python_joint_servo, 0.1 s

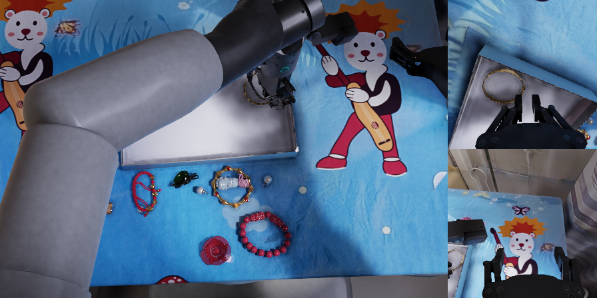R joints -5 20 -1 -124 26 60 -10, 476 -239 213, 82 8 -56, 12 -99 3, 72. L joints -78 -8 118 -43 -80 61 -21, 465 -33 40, -1 0 -100, -88 -48 1, 14. Camera 115 59 906, 29 -1 -96, -3 -100 0
right.servo_j([-0.092, 0.341, -0.016, -2.171, 0.450, 1.055, -0.170])
right.gripper.move(0.072)
left.servo_j([-1.369, -0.139, 2.064, -0.746, -1.394, 1.069, -0.364])
left.gripper.move(0.014)

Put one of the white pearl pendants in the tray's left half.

left.servo_j([-1.418, -0.110, 2.035, -0.809, -1.416, 1.100, -0.341])
